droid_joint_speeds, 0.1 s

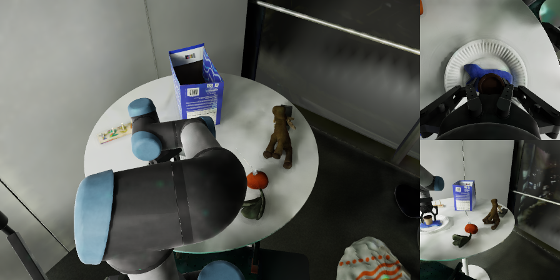R joints -159 -87 120 -111 -98 148, 335 237 36, -14 -20 -97, -80 59 0, 57. Camera -202 -4 870, 66 11 -75, 17 -99 0

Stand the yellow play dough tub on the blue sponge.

[0.00, 0.00, -0.05, 0.10, 0.00, 0.00, 0.00]
